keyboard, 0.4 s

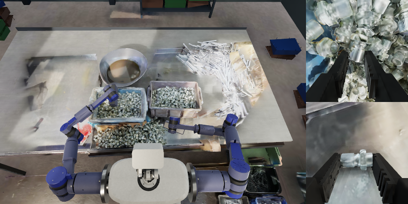R 188 1314 589, 21 83 52, 93 0 -38, 32. L -276 1231 775, 4 95 32, 2 32 -95, 16. Camera 1334, 1 85 52, 100 -1 0

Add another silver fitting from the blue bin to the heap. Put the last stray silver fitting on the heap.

R> a1 r4 s2 x32 L> r6 x16
